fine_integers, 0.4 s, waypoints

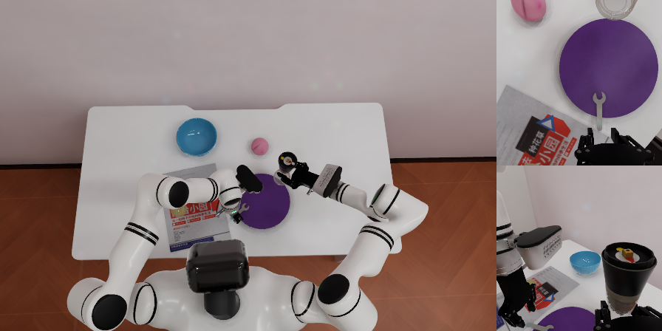R 397 -177 175, 49 73 -47, 83 -56 0, 35. L 275 -4 72, -1 0 -100, -77 -63 0, 35. Camera 10 -42 1392, 32 -1 -95, -2 -100 1
39706,-17722,17478,-20655,-11012,-12426,3546,27536,-383,7208,-28388,13446,118,3459

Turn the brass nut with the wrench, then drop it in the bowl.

39694,-17723,17470,-20660,-11025,-12411,0,27456,-755,2923,-28410,13241,294,3394
